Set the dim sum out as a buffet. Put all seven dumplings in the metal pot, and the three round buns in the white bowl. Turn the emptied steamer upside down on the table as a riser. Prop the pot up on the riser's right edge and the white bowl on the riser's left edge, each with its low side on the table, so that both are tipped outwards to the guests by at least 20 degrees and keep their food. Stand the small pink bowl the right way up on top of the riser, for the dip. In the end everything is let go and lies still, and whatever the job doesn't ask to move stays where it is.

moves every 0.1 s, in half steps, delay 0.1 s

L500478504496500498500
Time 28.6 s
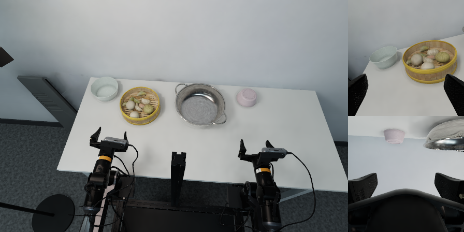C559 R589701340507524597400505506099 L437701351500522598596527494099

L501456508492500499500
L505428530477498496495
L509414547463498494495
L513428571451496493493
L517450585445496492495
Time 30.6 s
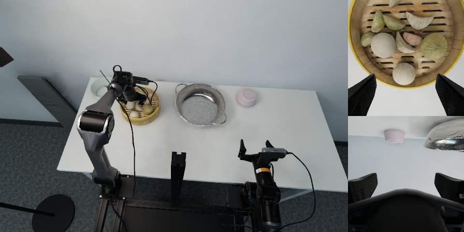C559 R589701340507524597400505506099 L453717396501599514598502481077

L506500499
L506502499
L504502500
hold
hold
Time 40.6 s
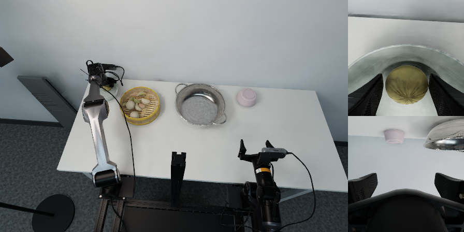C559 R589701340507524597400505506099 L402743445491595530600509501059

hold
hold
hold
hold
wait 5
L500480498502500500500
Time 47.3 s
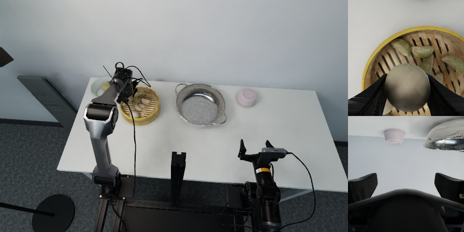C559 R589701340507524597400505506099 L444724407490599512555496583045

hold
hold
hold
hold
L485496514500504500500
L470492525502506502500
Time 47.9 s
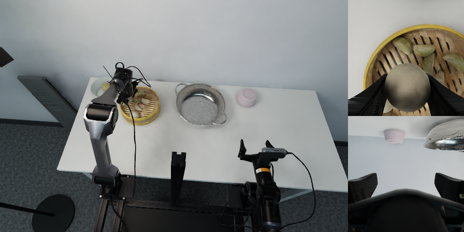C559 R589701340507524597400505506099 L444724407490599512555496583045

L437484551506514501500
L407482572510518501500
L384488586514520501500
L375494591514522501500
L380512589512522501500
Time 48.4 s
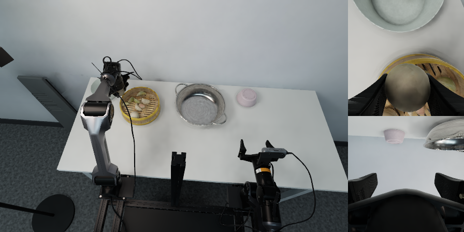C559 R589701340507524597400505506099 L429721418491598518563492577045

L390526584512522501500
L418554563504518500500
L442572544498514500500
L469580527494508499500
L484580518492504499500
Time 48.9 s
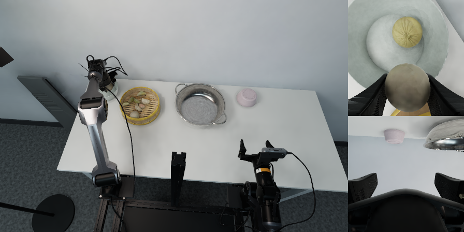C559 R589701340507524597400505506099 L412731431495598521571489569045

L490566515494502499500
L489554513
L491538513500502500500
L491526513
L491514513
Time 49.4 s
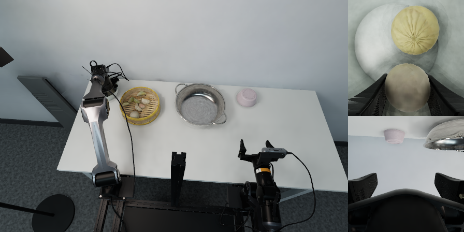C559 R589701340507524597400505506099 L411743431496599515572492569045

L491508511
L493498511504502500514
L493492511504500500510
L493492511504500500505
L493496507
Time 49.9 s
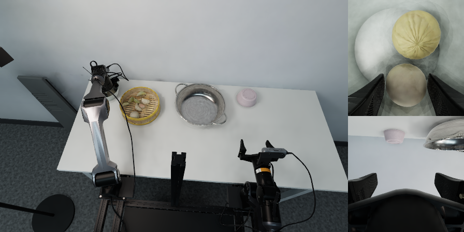C559 R589701340507524597400505506099 L411743432496599516572492569055

L492500505
L492502505
L492500505
L492500505
L492502503
L494504501
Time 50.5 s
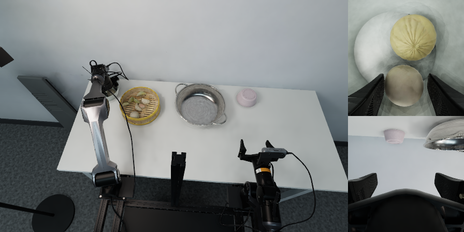C559 R589701340507524597400505506099 L411742433496598517572491569055

L496504498
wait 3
L500480500504500502500
L500458498506500503500
L507422493510500503500
L513392491514500503500
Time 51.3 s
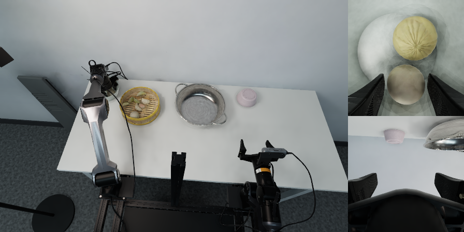C559 R589701340507524597400505506099 L411740433496598518572490569055

L542390478512498501492
L571402465506496497492
L612440452497494492487
L641470443493494491490
L652492438491494489487
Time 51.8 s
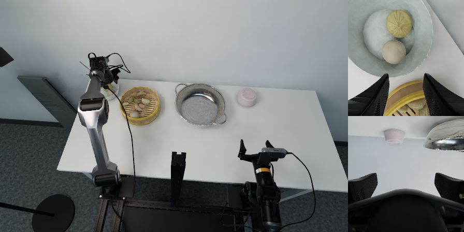C559 R589701340507524597400505506099 L422721427497597524570485570041

L652502438491494491491
L624512455493494493491
L599520470493494495494
L559530484494494497500
L529536491494496499500
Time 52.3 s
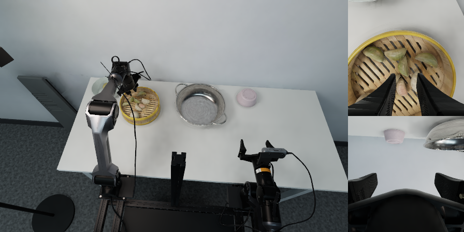C559 R589701340507524597400505506099 L449722417502599516568487572026

L512530497494496501500
L506520497
L504510498
L504504500
L504502500
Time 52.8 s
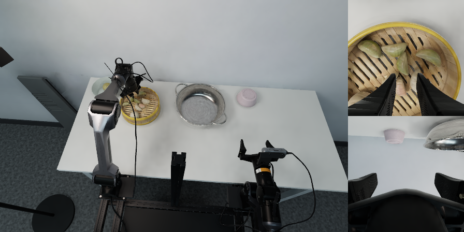C559 R589701340507524597400505506099 L450726416502599514566488574026

L504502500
L504502500
L504502500
hold
hold
hold
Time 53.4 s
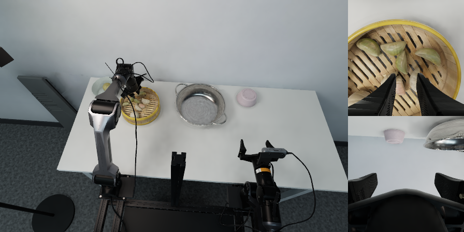C559 R589701340507524597400505506099 L451726416502599513566489574026

hold
L498514502498492498500
L499526506496482498500
L499544506492474497500
L497554508492472497500
L499554508492480499500
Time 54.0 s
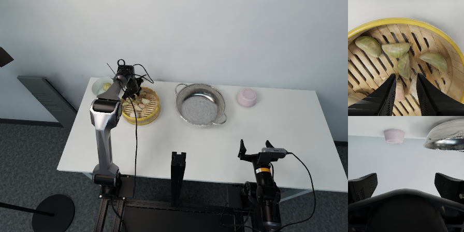C559 R589701340507524597400505506099 L451732416501600509558492581026

L499548508492488499500
L501534508494496501500
L501524506
L500510504
hold
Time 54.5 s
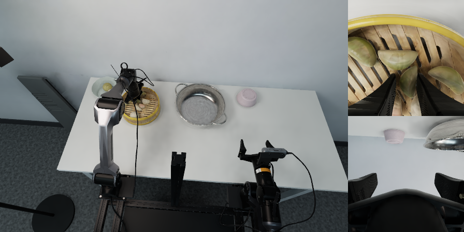C559 R589701340507524597400505506099 L451741417501600504553497585026

L500498504502500500483
L500498504502500500483
L500498504502500500490
L500498504502500500490
L500498502502500500490
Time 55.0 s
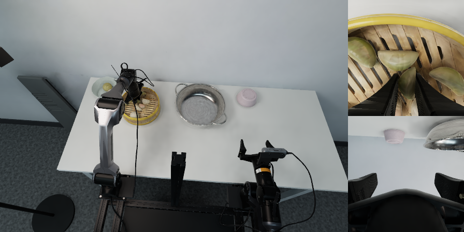C559 R589701340507524597400505506099 L451741417501600503553497585020

L500480502504500500490
L500460502508500499490
L500428498512500499490
L499404494518500496490
L499416488514500499490
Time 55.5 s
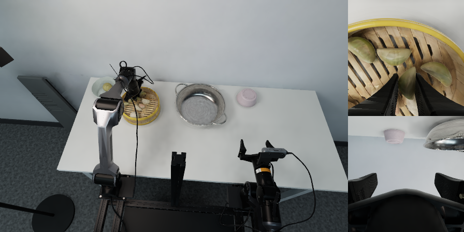C559 R589701340507524597400505506099 L451734418501600510553491584020

L497438486510500499490
L499468486
L497488486
L497498488
L497500488
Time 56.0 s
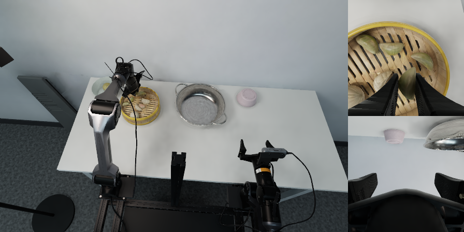C559 R589701340507524597400505506099 L451724418502599517553485584020

L497500490
L497498492
L497498494
L500500496
hold
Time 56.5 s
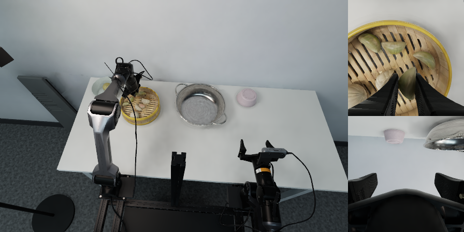C559 R589701340507524597400505506099 L451724417502599516553485584020

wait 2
L521494494500508500490
L541490488502516500490
L586482475506534501490
L623478465508550501490
L651482462512562501490
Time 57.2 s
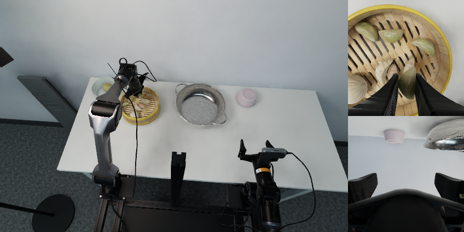C559 R589701340507524597400505506099 L458722414503599516561486578020

L663486461514566501490
L667496461514566503490
L669502460514566501490
L669502460514568501490
L667502463514568501490
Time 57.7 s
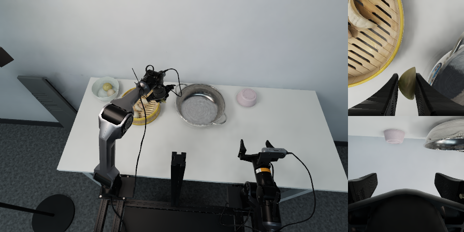C559 R589701340507524597400505506099 L491721403510598519590483541020

L669502462514566501490
L671504462514566501490
L661514463512564501490
L651526462510562503490
L614552472505548506490
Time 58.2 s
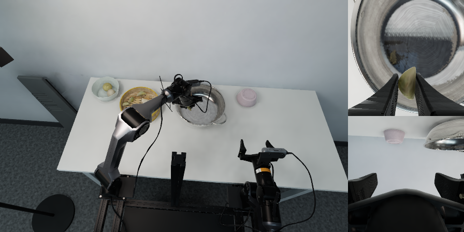C559 R589701340507524597400505506099 L525722395519596520598482494020

L585572481501534508490
L549586491497518510490
L524592502493508511490
L513580507495504507490
L509566509496502504490
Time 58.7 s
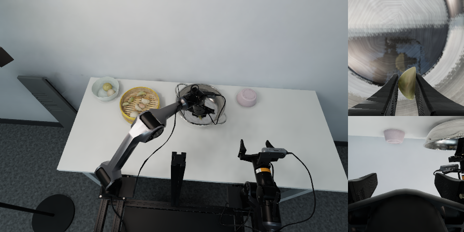C559 R589701340507524597400505506099 L538738390516598514596488476020

L509544509
L513528511
L513514511
L513504511
L511494509504502496514
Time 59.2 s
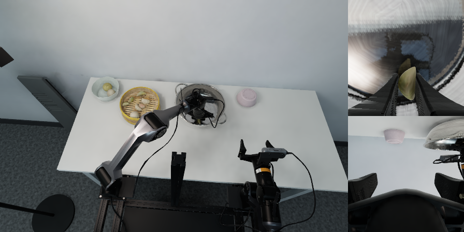C559 R589701340507524597400505506099 L538747390513598512597490476020

L511488509504502496510
L511490509504502496505
L509492507
L507494505
L507494505
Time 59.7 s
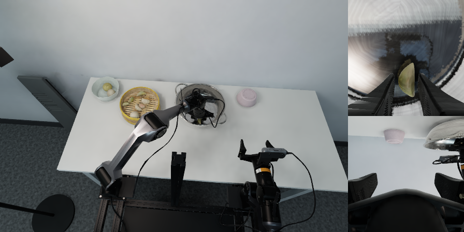C559 R589701340507524597400505506099 L538746391514598512596489476029

L507494507
L507494505
L507494505
L507494505
L505494506
L504498504
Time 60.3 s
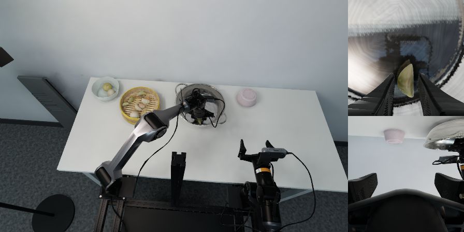C559 R589701340507524597400505506099 L539746391515598513596489475029

hold
hold
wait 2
L498480498502500498500
L496460496
L489424495506500495500
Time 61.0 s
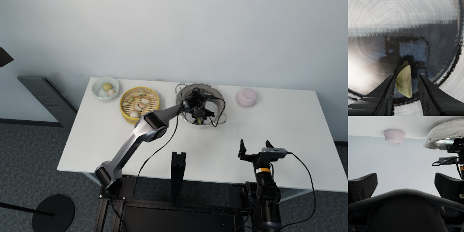C559 R589701340507524597400505506099 L539744392516598514596488475029

L479398494507500493500
L446398500508502497500
L416406509506506503500
L378440523503508514500
L350466532500510520500
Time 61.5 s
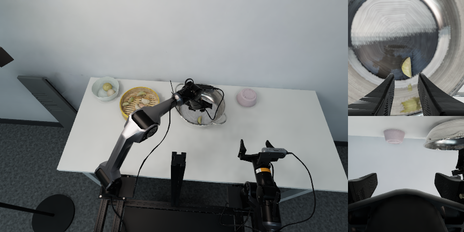C559 R589701340507524597400505506099 L533723393521595521595485472029

L337492535498512524500
L331504536498514524500
L331508536498514524500
L331508538498516524500
L333506537500516524500
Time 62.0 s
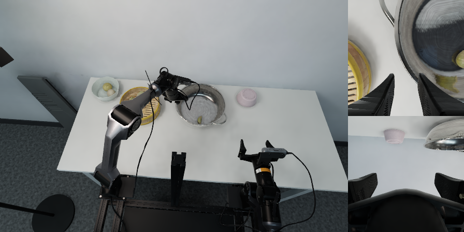C559 R589701340507524597400505506099 L500720402511597520593497464029

L333506535498516524500
L333506533498514524505
L333506533498514524505
L335512533496514524500
L339516533494514523500
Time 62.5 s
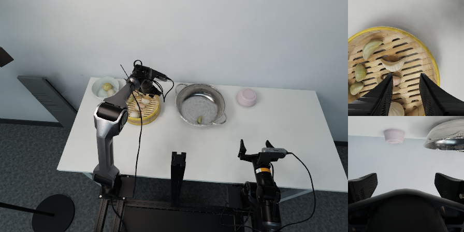C559 R589701340507524597400505506099 L467719413499597522589511455033

L366528526492512519500
L392536521490510517500
L435540509489508511500
L464538502491504507500
L486526497492502503500
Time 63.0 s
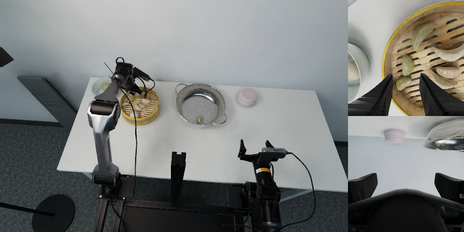C559 R589701340507524597400505506099 L444724418491598520584519448033

L492516497
L494510497
L494508497
L494508497
L494508497
L496506496
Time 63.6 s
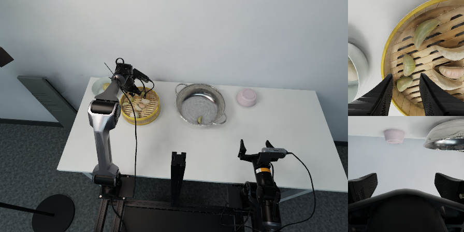C559 R589701340507524597400505506099 L443726418490598518583518448033

L498504496
hold
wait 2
L498516498496500502500
L498530498492500501500
L496546500490498501500
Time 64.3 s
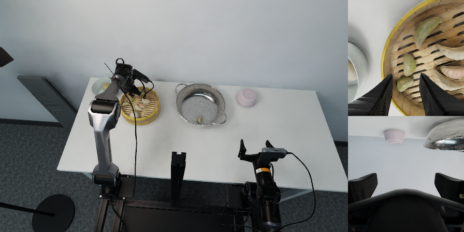C559 R589701340507524597400505506099 L442727418490598517583518447033

L496556502488498501500
L498552502490498501500
L498546502490500501500
L498534504494500501500
L498524504496500500500
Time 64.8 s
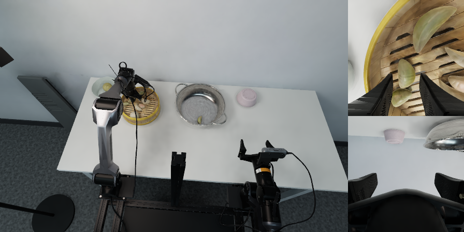C559 R589701340507524597400505506099 L442739418489599509583514446033

L498512502
hold
L500500502500498500478
L500502502500498500478
L500502502500500500489
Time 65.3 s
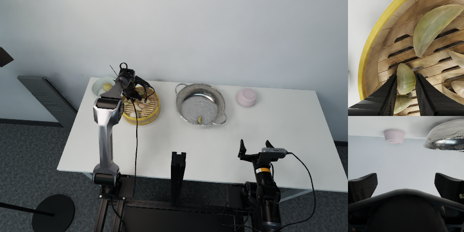C559 R589701340507524597400505506099 L442741418488599507583514446023

L500500502500500498490
L500500500500500498490
L500500500500500500490
L500482500504500500490
L502462498508500499490
L504430498514500499490
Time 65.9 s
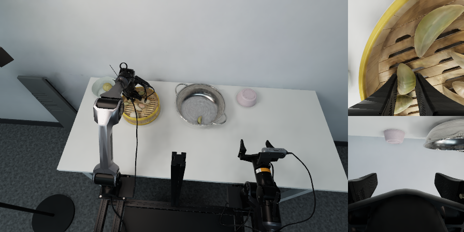C559 R589701340507524597400505506099 L441740418488599508583514446022

L504404498520500498490
L506412497518502498490
L506432495514500499490
L503462494506500499490
L503484492
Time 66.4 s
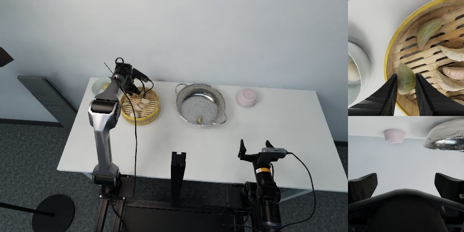C559 R589701340507524597400505506099 L442725419489598519583519448022

L503494492
L503494494
L503494494
L503494494
L503494494
L502496498
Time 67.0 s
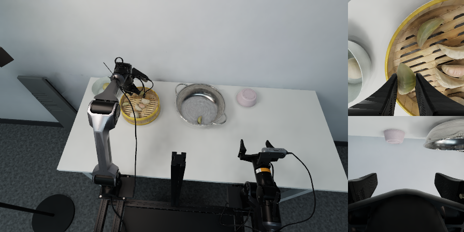C559 R589701340507524597400505506099 L442724418489598519583519448022

hold
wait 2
L521494494502502498490
L543488488502504496490
L586482479501508492490
L620478472503510490490
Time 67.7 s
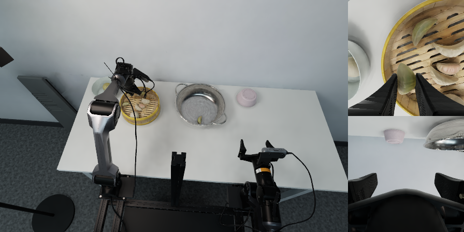C559 R589701340507524597400505506099 L445723417490598519583519447022

L649484462501512486490
L660492457500512484490
L664498455500512484490
L662504457500510484490
L663504459500510484490
